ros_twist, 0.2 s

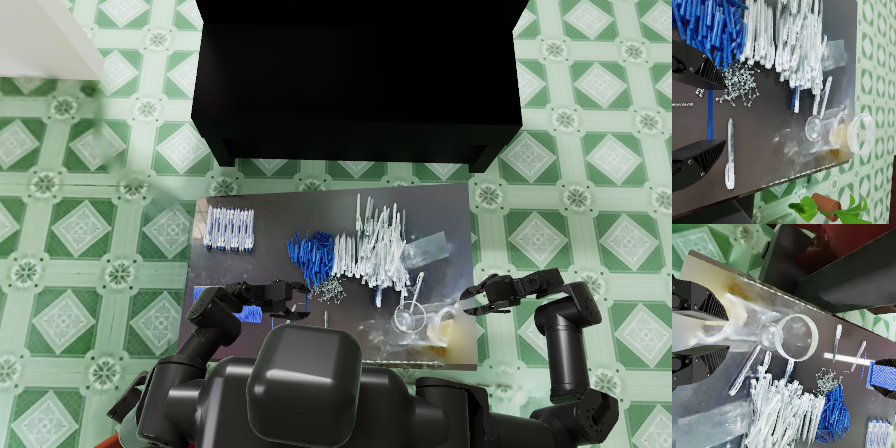R 281 -394 199, -18 54 -82, 95 31 0, 26. L 263 51 111, 5 -72 -70, -100 -7 0, 56. Camera 80 -37 1467, 30 1 -95, 8 -100 1

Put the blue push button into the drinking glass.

right_twist: {linear: {x: 0.000, y: 0.000, z: 0.000}, angular: {x: 0.00, y: 0.00, z: 0.00}}
right_gripper: {position: 0.026}
left_twist: {linear: {x: -0.022, y: -0.135, z: 0.041}, angular: {x: -0.01, y: 0.00, z: -0.10}}
left_gripper: {position: 0.045}
